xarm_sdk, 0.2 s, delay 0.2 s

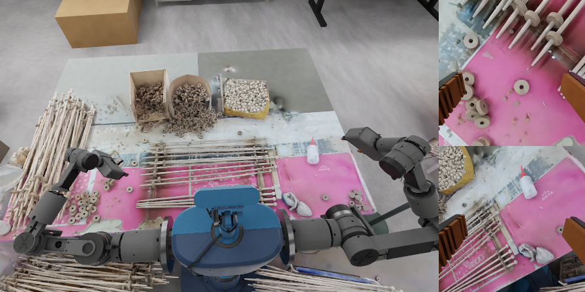R 296 -486 452, 57 -1 -82, -53 -77 -35, 68. L 400 460 178, 28 -24 -93, -76 -64 -6, 68. Camera -179 25 1212, 55 -3 -84, -6 -100 -1
right.set_servo_cartesian([296.3, -485.8, 451.5, -156.7, -26.5, -45.3])
right.set_gripper_position(849)
left.set_servo_cartesian([400.3, 459.9, 177.9, -176.2, -21.5, -51.3])
left.set_gripper_position(850)

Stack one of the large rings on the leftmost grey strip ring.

right.set_servo_cartesian([296.4, -485.7, 451.6, -156.7, -26.5, -45.3])
left.set_servo_cartesian([378.8, 473.4, 75.2, -179.7, -19.7, -52.0])
